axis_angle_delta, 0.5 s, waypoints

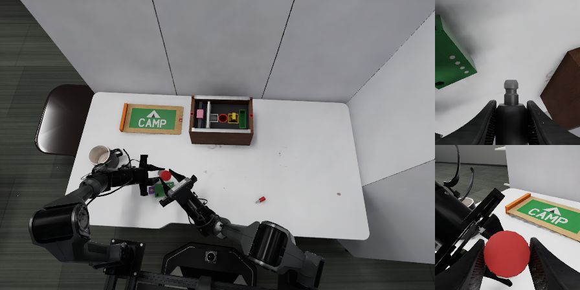R 261 173 161, 68 72 -14, 71 -69 -14, 36. L 288 212 92, 33 -65 -68, 92 6 38, 25. Camera 52 -18 996, 37 3 -93, 7 -100 0

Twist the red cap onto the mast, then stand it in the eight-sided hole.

right position: -0.5 -1.0 1.3; rotation: 0.31 0.43 0.85 1.5; gripper: 0.0
left position: 0.1 0.3 -0.1; rotation: 0.91 -0.41 0.00 0.8; gripper: 0.0
